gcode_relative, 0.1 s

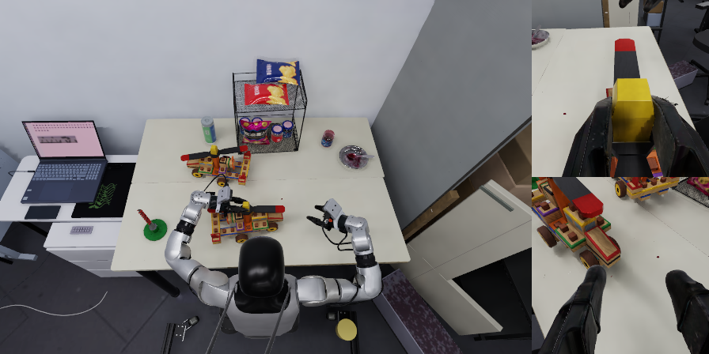R 282 -190 214, 50 73 -46, 82 -57 0, 41. L 308 62 218, -1 -97 -26, -100 1 0, 25. Camera -157 8 1169, 53 -2 -85, -1 -100 2

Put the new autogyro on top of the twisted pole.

T1 G91 G1 X0.0 Y0.0 Z0.0 A0.0 B0.0 C0.0 S42.3
T2 G91 G1 X-0.3 Y-0.1 Z8.2 A-0.1 B0.1 C0.6 S0.0
